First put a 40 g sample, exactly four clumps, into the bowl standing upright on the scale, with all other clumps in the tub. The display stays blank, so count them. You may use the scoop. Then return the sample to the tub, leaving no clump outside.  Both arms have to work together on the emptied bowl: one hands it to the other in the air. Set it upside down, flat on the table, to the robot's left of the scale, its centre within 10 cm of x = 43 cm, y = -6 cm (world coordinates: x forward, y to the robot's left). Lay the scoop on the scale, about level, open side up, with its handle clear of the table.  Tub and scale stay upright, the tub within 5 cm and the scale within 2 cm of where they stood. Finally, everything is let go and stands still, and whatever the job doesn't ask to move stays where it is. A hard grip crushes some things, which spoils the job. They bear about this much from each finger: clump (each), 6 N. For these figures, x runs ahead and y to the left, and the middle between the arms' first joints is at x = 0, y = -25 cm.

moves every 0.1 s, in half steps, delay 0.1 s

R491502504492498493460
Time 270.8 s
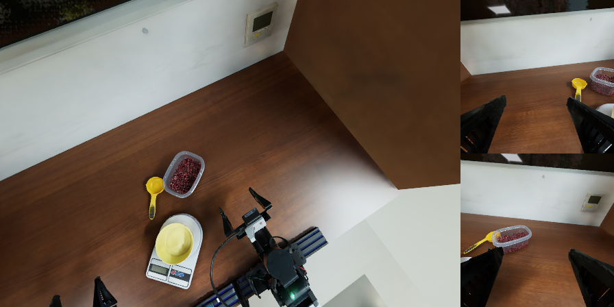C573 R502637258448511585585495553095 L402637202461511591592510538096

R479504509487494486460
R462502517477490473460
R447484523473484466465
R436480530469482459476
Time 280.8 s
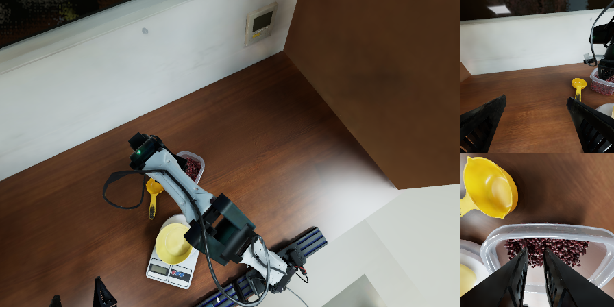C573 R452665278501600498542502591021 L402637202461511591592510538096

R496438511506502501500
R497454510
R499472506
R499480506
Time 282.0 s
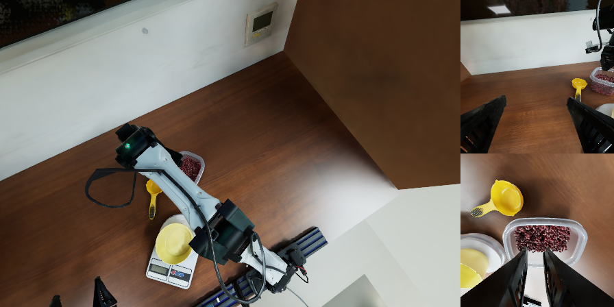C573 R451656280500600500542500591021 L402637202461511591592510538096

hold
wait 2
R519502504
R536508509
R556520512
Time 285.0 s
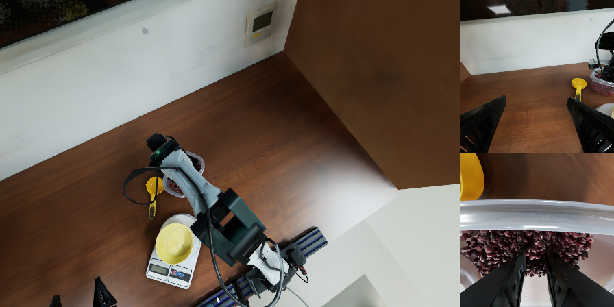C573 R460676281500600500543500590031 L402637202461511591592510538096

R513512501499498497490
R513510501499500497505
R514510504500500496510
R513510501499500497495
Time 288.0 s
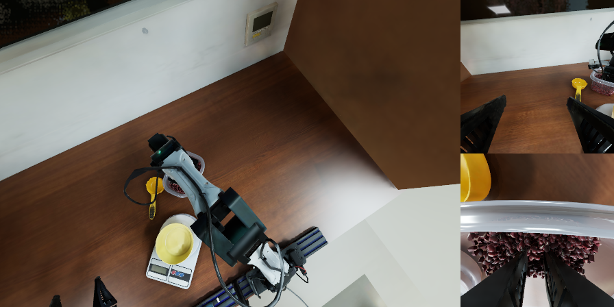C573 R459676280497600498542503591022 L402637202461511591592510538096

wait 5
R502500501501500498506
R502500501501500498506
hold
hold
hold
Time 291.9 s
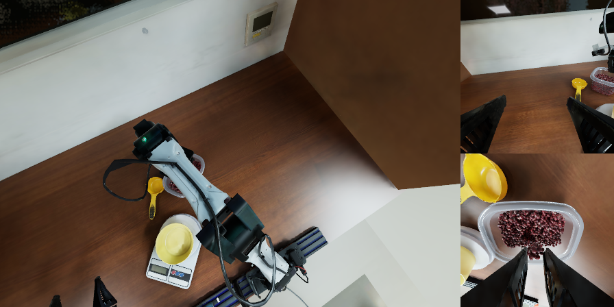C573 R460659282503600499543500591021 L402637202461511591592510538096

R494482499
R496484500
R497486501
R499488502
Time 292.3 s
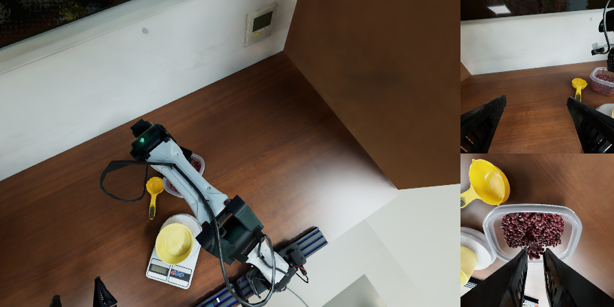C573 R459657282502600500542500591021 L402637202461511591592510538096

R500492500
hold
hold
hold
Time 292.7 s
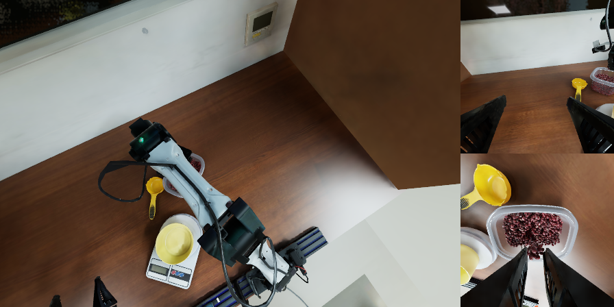C573 R458656282501600501542499591021 L402637202461511591592510538096

R501504498
R501504498
R501504498
R501504498
R501504498
R501504498
R501504498
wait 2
R499492481
R497482461
R492466422501498503500
R492456391501498505500
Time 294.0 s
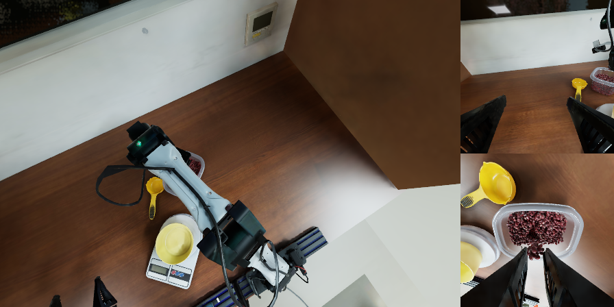C573 R458654276502600500541500591021 L402637202461511591592510538096

R489462364504494514500
R483474354507492520500
R487488342503492518500
R489496341501492519500
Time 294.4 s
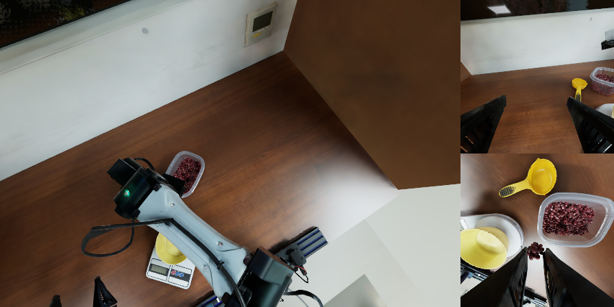C573 R456648255494600505534498594021 L402637202461511591592510538096

R489512360500494516500
R491524377499496513500
R492552414499500509500
R494574443
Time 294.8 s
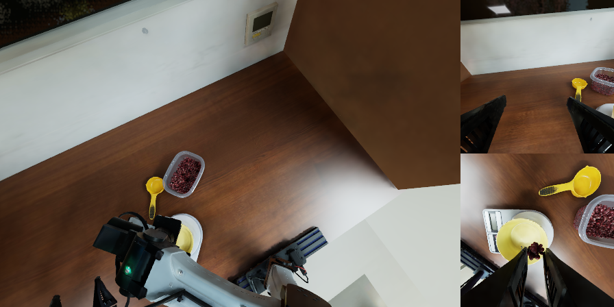C573 R452649229481598506525499597021 L402637202461511591592510538096

R497588473498506499500
R497590489498506496500
R501576498499506495500
R503568499499504490500
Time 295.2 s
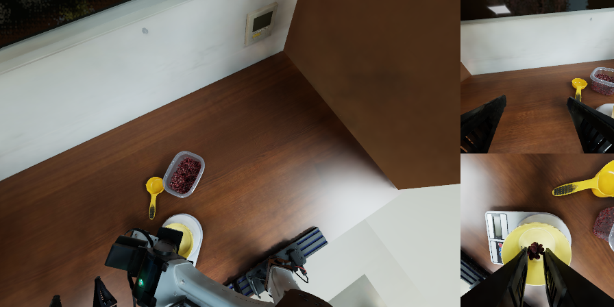C573 R451660225477597506527500596021 L402637202461511591592510538096

R505550499499502490500
R504536500500502493500
R505530503500502493500
R503526502500502493500
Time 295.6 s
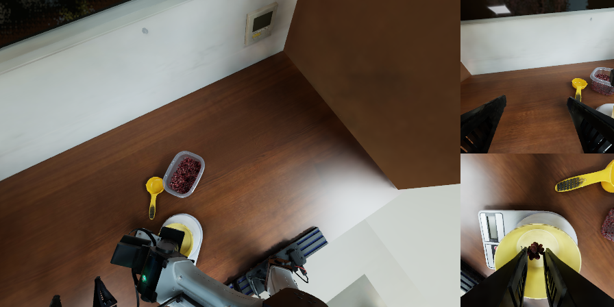C573 R451663225478597506527501596021 L402637202461511591592510538096

R503526502500502493500
R502526504500502493500
R502520504
R503512502
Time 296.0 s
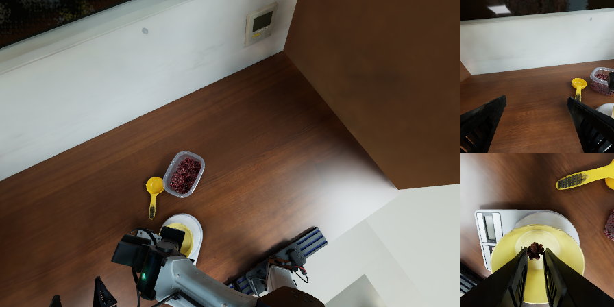C573 R451665225480598505527500596021 L402637202461511591592510538096

R502506501
hold
hold
hold
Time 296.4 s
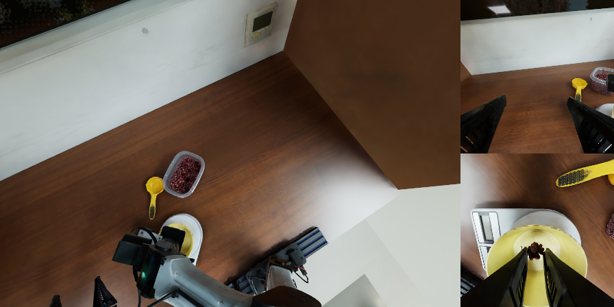C573 R452666225481598506528500596021 L402637202461511591592510538096

hold
hold
R500500500500500500509
R500500500500500500509
R500500500500500500505
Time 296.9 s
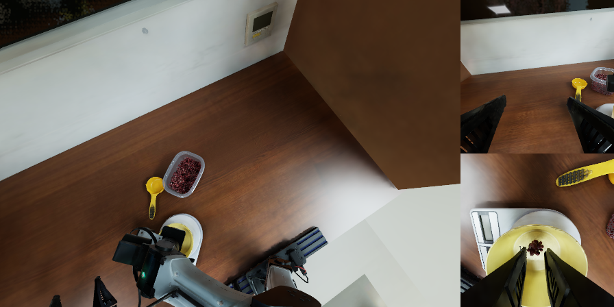C573 R452666225481598506528500596027 L402637202460511591592510538096

hold
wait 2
R501480503
R501460503
R500426507
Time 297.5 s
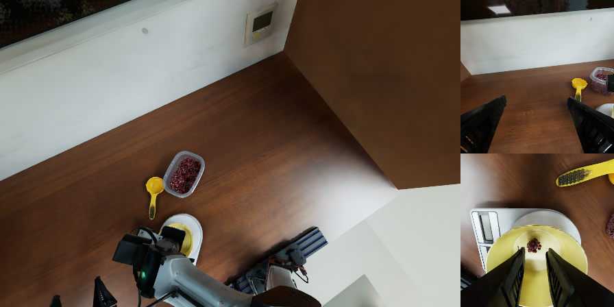C573 R453666225484599505528500596029 L402637202460511591592510538096

R489390515502500508500
R482382536503502511492
R482386554502502513492
R488420592500506507500
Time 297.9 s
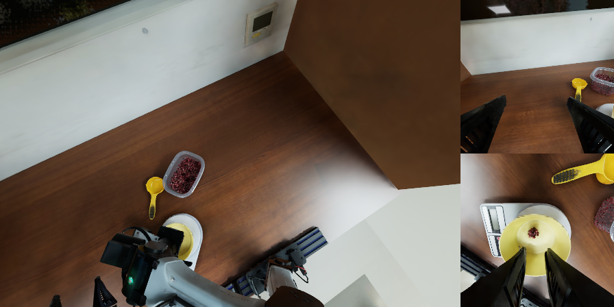C573 R454656227487599504529499596024 L402637202460511591592510538096

R495448615499504502500
R501478634497504494500
R504494641493502489500
R500494643493502489500
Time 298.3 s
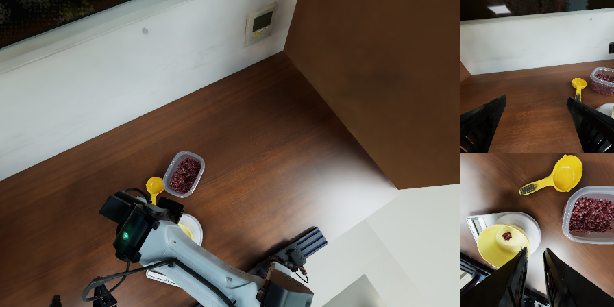C573 R455650250493600505539498592022 L402637202460511591592510538096

R499492645493502492500
R498496631496500495500
R500500620498500496500
R500510592
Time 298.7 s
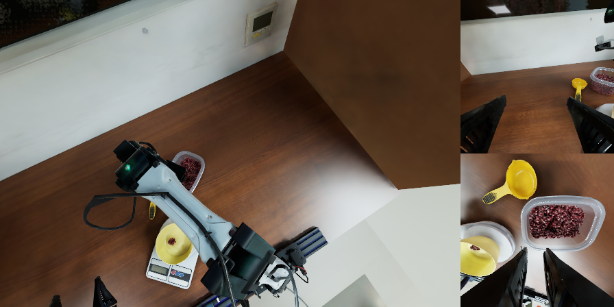C573 R456652270500600501544499590022 L402637202460511591592510538096

R498518575
R501516549501494503500
R501510538501494503500
R499498525501494503500
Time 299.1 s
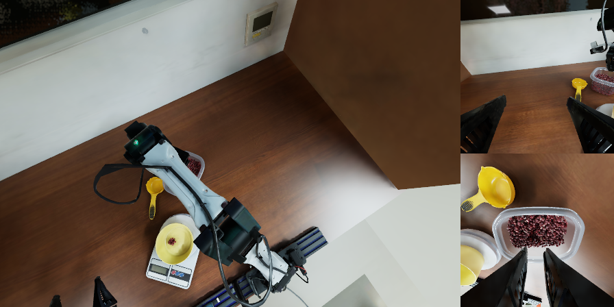C573 R457657281502600499544500590022 L402637202460511591592510538096

R497492517501494503500
R497488512502496504500
R499488509
R499488509
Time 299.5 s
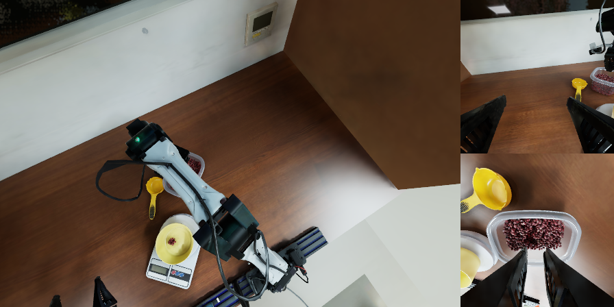C573 R456657283502600499543500590022 L402637202460511591592510538096

R500488507
R499488509
R501492505
hold
hold
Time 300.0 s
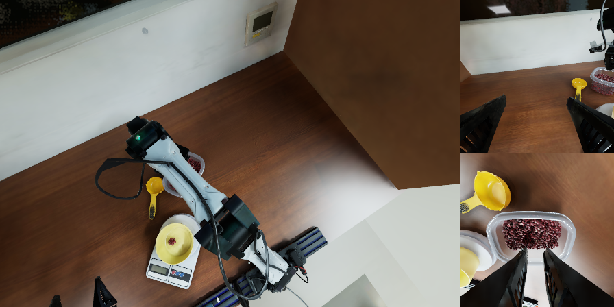C573 R456656284501600500542499591022 L402637202460511591592510538096

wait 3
R500516500
R500536500
R504562498
R510574494
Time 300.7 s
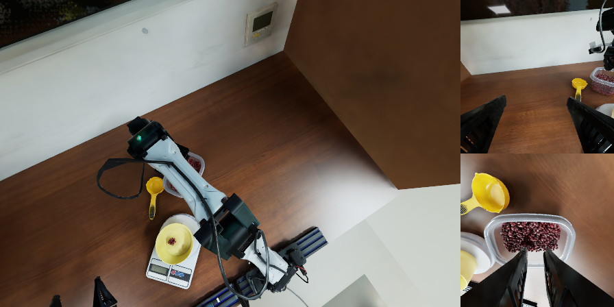C573 R456660285500600501542499591022 L402637202460511591592510538096

R512558491
R511550493
R508546493
R508546493
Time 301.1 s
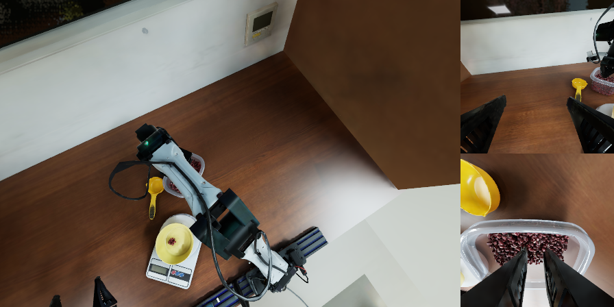C573 R456668285500600501542499591022 L402637202460511591592510538096

R511538493
R510538494
R510540494
R509540492
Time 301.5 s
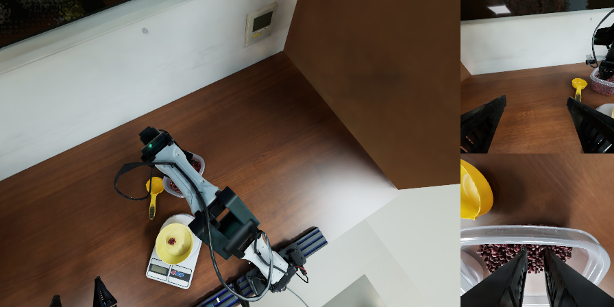C573 R456672285499600502542499591022 L402637202460511591592510538096

R510540490496500495500
R509540492496500495500
R509538492496500495511
R510536490496500495511
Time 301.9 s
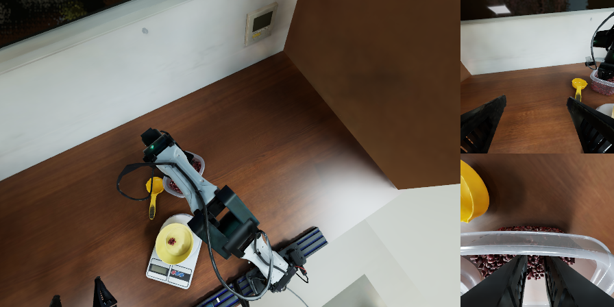C573 R456674284499600501542500591026 L402637202460511591592510538096

R511532493498500496495
R512530495498500496490
R510526494498500496506
R507526492498500496510
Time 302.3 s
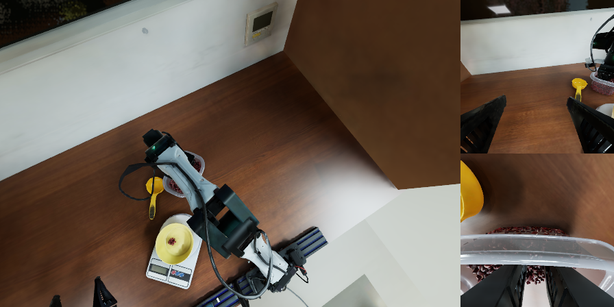C573 R456676284499600501542500591027 L402637202460511591592510538096

R508526493498500496494
R510526494499500495490
R508528493498500496506
R508528493498500496511
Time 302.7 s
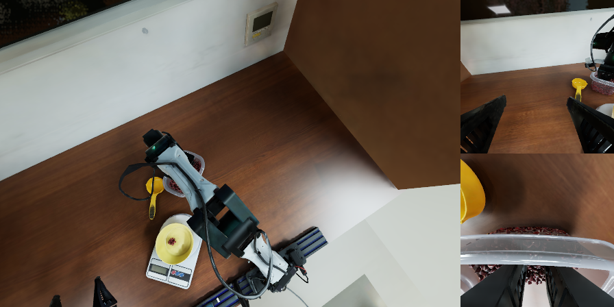C573 R456676285499600501542499591026 L402637202460511591592510538096

R509526492496500495495
R510526494499500495490
R509526496499500495505
R509528496499500495510
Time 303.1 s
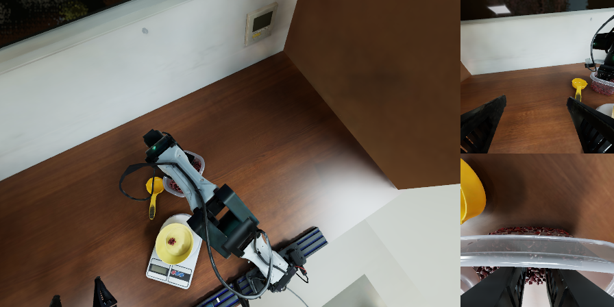C573 R456676284499600501542500591027 L402637202460511591592510538096

R508528493499500495495
R510528494499500495490
R510530494499500495493
R513530498500500493500
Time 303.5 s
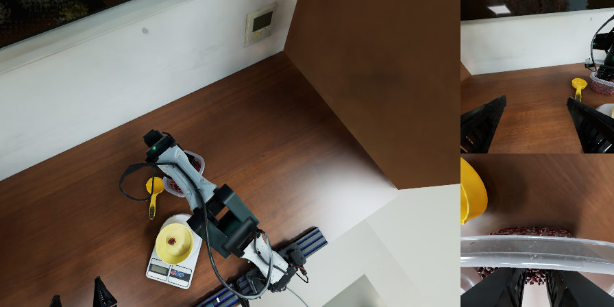C573 R456676284498600499542502591022 L402637202460511591592510538096

R513530498500500493500
R513528498501500494500
R513526498500500493500
R513526498500500493500
R500500500500500500500
hold
R500498500
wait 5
R500500500500500500506
R500500500500500500506
hold
hold
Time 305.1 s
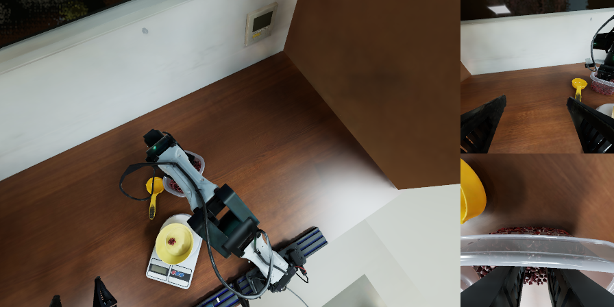C573 R456676284498600500542501591027 L402637202460511591592510538096

hold
hold
R499500497500500500493
R499500497500500500493
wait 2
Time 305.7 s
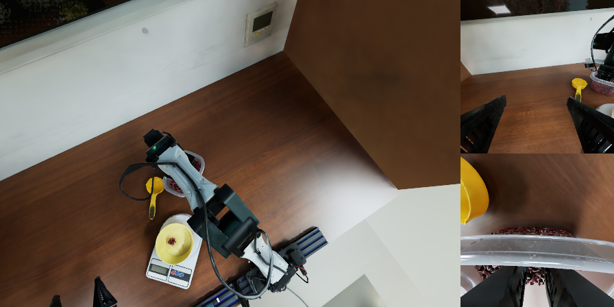C573 R456676284497600499542502591021 L402637202460511591592510538096

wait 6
R502502501501500498506
R502502501501500498506
hold
hold
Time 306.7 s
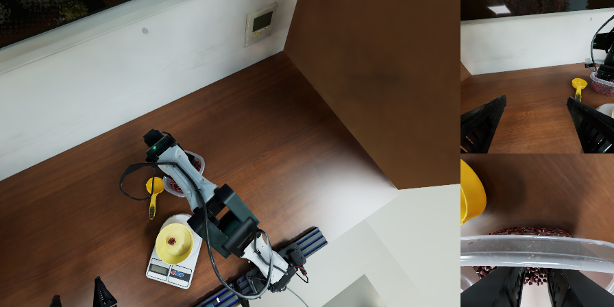C573 R456676284498600500542501591026 L402637202460511591592510538096

hold
hold
R501500498499500502493
R501500498499500502493
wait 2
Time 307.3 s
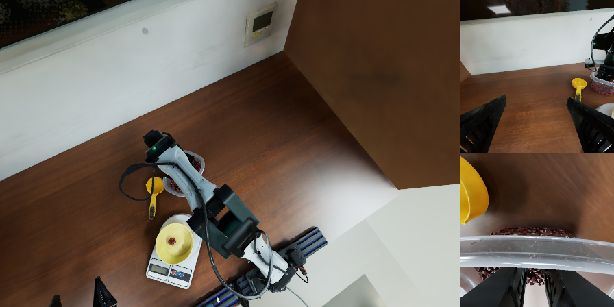C573 R456676284498600499542502591020 L402637202460511591592510538096

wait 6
R502500501500500500506
R502500501500500500506
hold
hold
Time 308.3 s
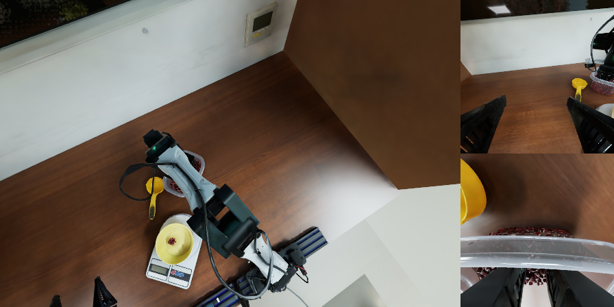C573 R456676284498600500542501591025 L402637202460511591592510538096

hold
hold
R499500497497500501493
R499500497497500501493
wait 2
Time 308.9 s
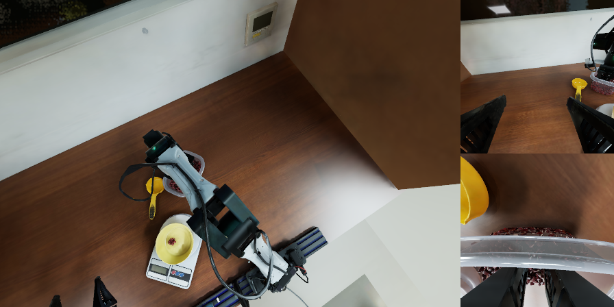C573 R456676284498600499542502591020 L402637202460511591592510538096

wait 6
R495494509
R487486514
R486470515
R487454514
R490428510503500502500
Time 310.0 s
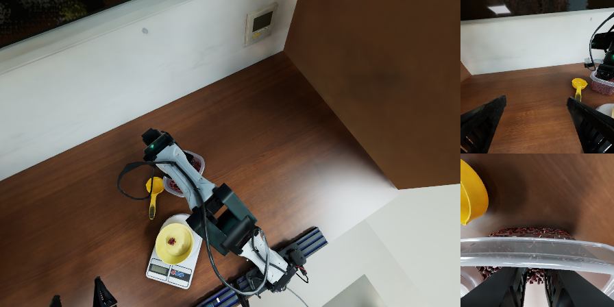C573 R456674284500600498542502591020 L402637202460511591592510538096

R490412510
R487412511505500503500
R487418511505500503500
R488438509505500503500
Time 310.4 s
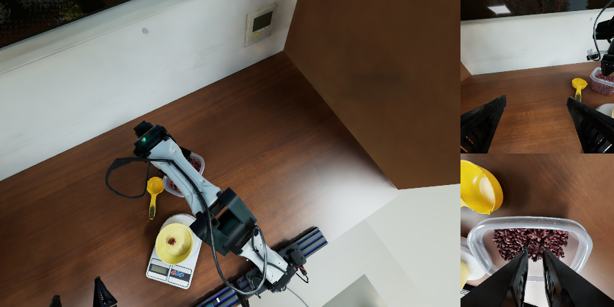C573 R456663285502600498542501591020 L402637202460511591592510538096

R489458507
R491478504
R492488502
R492490502
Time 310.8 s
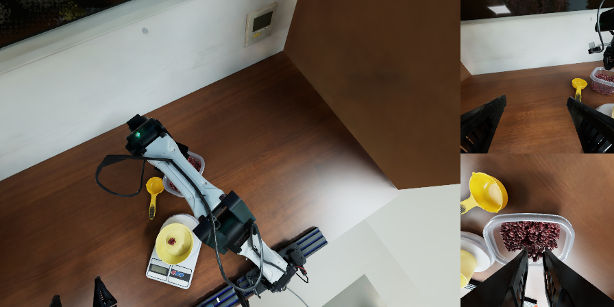C573 R456657286502600500542499591020 L402637202460511591592510539096

R491490499
R491490499
R491490499
R493492500
R494496499
